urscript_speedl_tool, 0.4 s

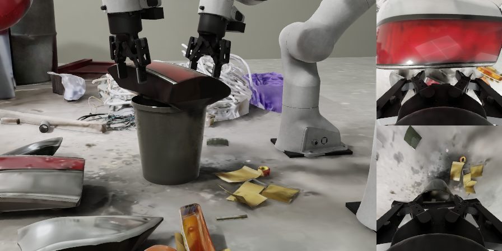R 41 184 1173, -18 97 -16, 64 0 -76, 85. L -133 170 1036, 9 99 6, 60 0 -80, 85. Camera 447, 0 27 96, 100 0 0

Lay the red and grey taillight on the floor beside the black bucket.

speedl(in_tool([0.005, -0.001, 0.031, 0.00, 0.00, 0.00]), a=5) # right
rq_move(0) # right
speedl(in_tool([0.000, -0.001, 0.031, 0.00, 0.00, 0.00]), a=5) # left
rq_move(0) # left
